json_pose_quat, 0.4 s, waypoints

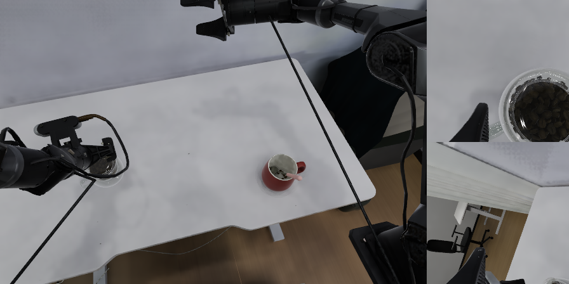R 538 -48 376, 32 93 -18, 33 -29 -90, 99. L 383 274 156, 58 5 -81, 9 -100 0, 99. Camera 26 41 704, 49 -13 -86, -25 -97 0
{"right": {"position": [0.538, -0.048, 0.376], "rotation": [0.596, -0.766, -0.033, -0.237], "gripper": 0.099}, "left": {"position": [0.383, 0.274, 0.156], "rotation": [0.012, -0.951, -0.044, -0.306], "gripper": 0.099}}

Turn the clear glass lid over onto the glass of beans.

{"right": {"rotation": [0.596, -0.766, -0.033, -0.238], "gripper": 0.100}, "left": {"position": [0.354, 0.269, 0.198], "rotation": [0.010, -0.955, -0.040, -0.294], "gripper": 0.100}}
